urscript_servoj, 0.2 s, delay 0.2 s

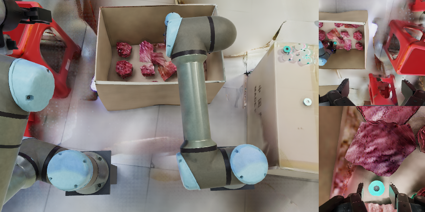R joints 94 -13 75 -153 -90 -98, 687 -87 46, 0 0 -100, -98 -22 0, 47. L joints 72 -127 112 -103 -82 -16, 368 322 814, 48 0 -88, 0 100 -1, 88. Camera -47 4 1377, 29 -1 -96, -4 -100 0
servoj([1.6328, -0.2309, 1.3115, -2.6651, -1.5658, -1.7149]) # right
rq_move(119) # right
servoj([1.2620, -2.2209, 1.9579, -1.7941, -1.4381, -0.2723]) # left
rq_move(0) # left

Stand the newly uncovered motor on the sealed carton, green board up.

servoj([1.6348, -0.2104, 1.2998, -2.6708, -1.5661, -1.7132]) # right
